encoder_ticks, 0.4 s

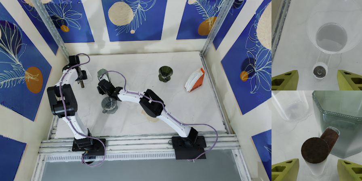R joints 58 152 123 -5 19 22, 412 252 52, 68 49 -54, 51 -85 -14, 46. L joints 9 106 79 -34 -10 -2, 447 406 121, 45 25 -86, 28 -95 -13, 47. Camera -187 -2 971, 51 1 -86, -2 -100 -3
2713,3779,3445,1989,2262,2295,46,2152,3251,2949,1661,1936,2023,47

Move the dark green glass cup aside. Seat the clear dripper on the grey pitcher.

2683,3584,3303,1843,2230,2263,47,2126,3140,2998,1486,2084,2154,47
